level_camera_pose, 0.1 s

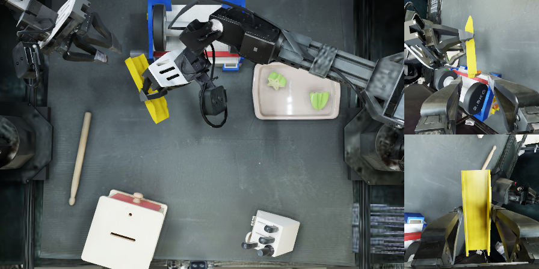R -94 668 104, -58 70 -43, -58 -72 -39, 40. L -166 620 172, 71 60 -37, -70 68 -21, 39. Camera 854, 1 100 3, 100 -1 0
R477667276442570457442428461040 L459655293571560463430568479039

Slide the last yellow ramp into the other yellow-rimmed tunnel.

R477667276442570457443428461028 L462657291571560463431569479040
